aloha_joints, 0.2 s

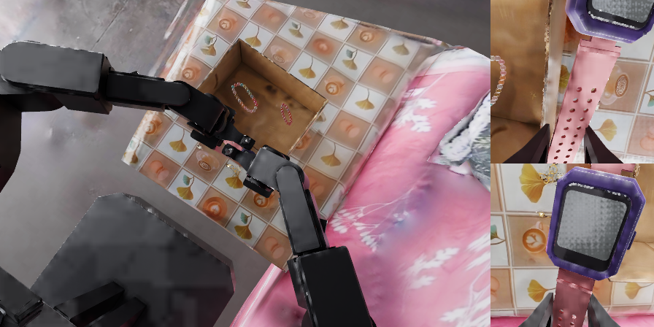R joints -84 39 94 -85 -68 45 72, 475 -186 172, 12 0 -99, 99 7 12, 25. L joints 85 -10 -98 70 77 -24 -72, 501 -32 168, 11 -6 -99, -99 -4 -11, 26. Camera 344 -215 947, 16 11 -98, 55 -84 -1
[1.488, -0.168, -1.717, 1.228, 1.350, -0.423, -1.264, 0.26, -1.465, 0.681, 1.639, -1.484, -1.186, 0.788, 1.251, 0.25]

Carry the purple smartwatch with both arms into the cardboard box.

[1.514, -0.178, -1.716, 1.163, 1.285, -0.443, -1.216, 0.18, -1.493, 0.595, 1.637, -1.361, -1.100, 0.832, 1.200, 0.19]
